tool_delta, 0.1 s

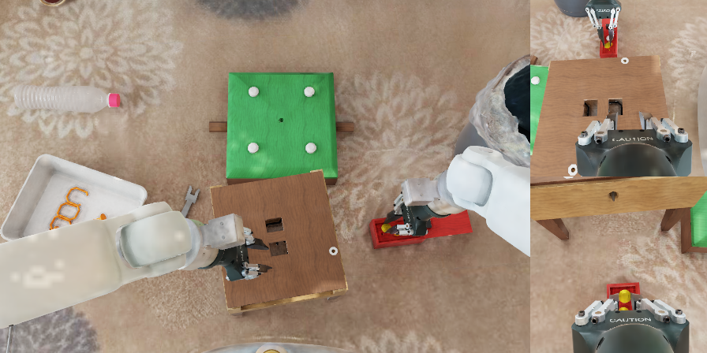R 253 1173 315, -31 95 -3, -9 0 100, 19. L 2 1041 222, 52 85 8, 16 0 -99, 35. Camera 1238, 0 94 34, 100 0 0

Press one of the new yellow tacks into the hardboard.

R501502498500500500481 L500500500500500500501
